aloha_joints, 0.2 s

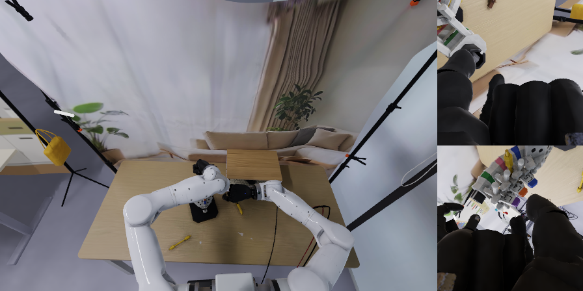R joints -26 -39 16 -92 -69 -37 -40, 450 -24 311, 2 55 -83, -12 -83 -55, 17, tips 5 -132 204, 13 -151 195, -20 -127 106, -7 -125 94, 13 -116 90. L joints -14 -67 12 -93 41 42 -79, 552 121 363, 1 24 -97, 95 31 8, 35, tips -20 131 208, -2 172 203, -19 130 105, -5 128 94, 12 123 87. Camera -52 61 1270, 67 -4 -74, -5 -100 1
[-0.251, -1.163, 0.207, -1.616, 0.709, 0.729, -1.374, 0.38, -0.020, 0.131, 0.208, -0.002, 0.172, 0.203, -0.019, 0.130, 0.105, -0.005, 0.128, 0.094, 0.012, 0.123, 0.087, -0.459, -0.672, 0.275, -1.607, -1.212, -0.650, -0.691, 0.17, 0.005, -0.132, 0.204, 0.013, -0.151, 0.195, -0.020, -0.127, 0.106, -0.007, -0.125, 0.094, 0.013, -0.116, 0.090]

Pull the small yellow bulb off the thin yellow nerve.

[-0.255, -1.161, 0.204, -1.614, 0.710, 0.725, -1.372, 0.41, -0.020, 0.131, 0.208, -0.002, 0.172, 0.203, -0.019, 0.130, 0.105, -0.005, 0.128, 0.094, 0.012, 0.123, 0.087, -0.459, -0.672, 0.275, -1.607, -1.212, -0.650, -0.691, 0.19, 0.005, -0.132, 0.204, 0.013, -0.150, 0.195, -0.020, -0.127, 0.106, -0.007, -0.125, 0.094, 0.013, -0.116, 0.090]
